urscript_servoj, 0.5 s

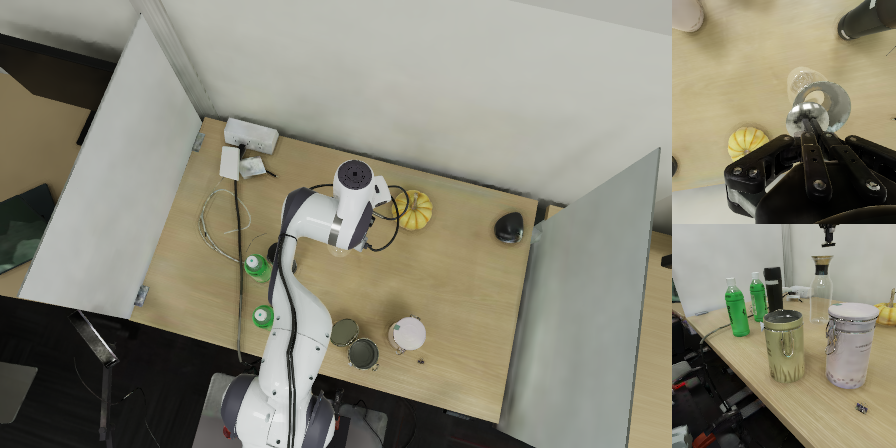R joints 2 20 -8 -82 3 102 7, 666 -51 309, -1 -1 -100, 26 97 -1, 5. Camera 318 -93 1571, 25 6 -97, 21 -98 0
servoj([0.0383, 0.3418, -0.1440, -1.4297, 0.0507, 1.7873, 0.1250])
rq_move(241)

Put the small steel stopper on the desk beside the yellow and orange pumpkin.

servoj([-0.0757, 0.3542, -0.1706, -1.4635, 0.1025, 1.8413, -0.0183])
rq_move(255)
